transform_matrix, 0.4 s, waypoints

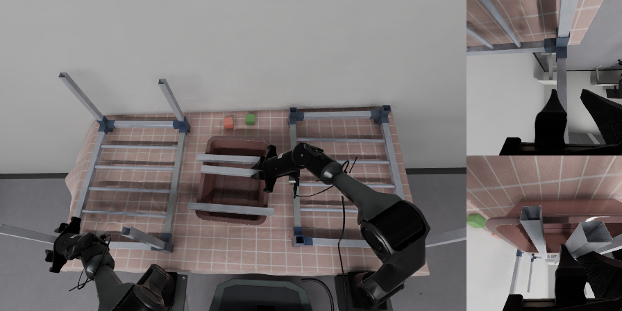R 322 4 124, 10 63 -77, -99 13 -3, 20. L 111 583 171, 16 85 -51, -98 18 0, 49. Camera 5 -2 941, 42 9 -90, 0 -100 -9
right matrix: -0.084 -0.991 0.104 0.322 -0.769 0.131 0.626 0.004 -0.634 -0.027 -0.773 0.124; gripper: 0.020
left matrix: -0.096 -0.983 0.156 0.111 -0.499 0.183 0.847 0.583 -0.861 0.004 -0.509 0.171; gripper: 0.049

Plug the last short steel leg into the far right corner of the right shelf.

right matrix: -0.046 -0.990 0.132 0.321 -0.784 0.118 0.609 -0.034 -0.619 -0.076 -0.782 0.159; gripper: 0.000
left matrix: -0.096 -0.983 0.156 0.112 -0.500 0.183 0.847 0.583 -0.861 0.003 -0.509 0.171; gripper: 0.050
